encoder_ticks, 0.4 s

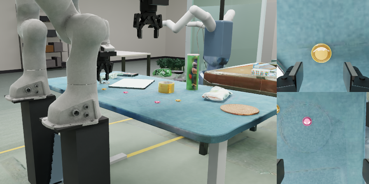R joints 0 -41 0 -153 0 112 46, 331 -253 307, 0 1 -100, -100 3 0, 85. L joints -5 -3 -10 -163 0 160 31, 349 156 69, 0 1 -100, -100 3 0, 45. Camera -483 -1158 326, 63 75 -22, 77 -64 0
2043,1579,2049,307,2054,3324,2569,85,1988,2016,1934,193,2050,3869,2399,45

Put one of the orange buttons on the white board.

2043,1579,2049,307,2054,3324,2569,85,1990,2068,1931,202,2087,3912,2362,45
